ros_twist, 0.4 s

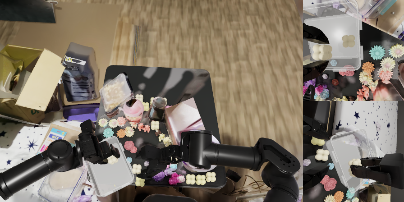R 308 107 98, -11 68 -72, 99 14 -2, 68. L 341 226 94, 9 -23 -97, 42 -87 25, 44. Camera 59 42 1137, 49 2 -87, 5 -100 1

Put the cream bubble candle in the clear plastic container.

right_twist: {linear: {x: -0.045, y: -0.026, z: -0.027}, angular: {x: -0.27, y: -0.02, z: -0.15}}
right_gripper: {position: 0.069}
left_twist: {linear: {x: -0.004, y: 0.036, z: -0.035}, angular: {x: 0.44, y: 0.18, z: 0.10}}
left_gripper: {position: 0.028}
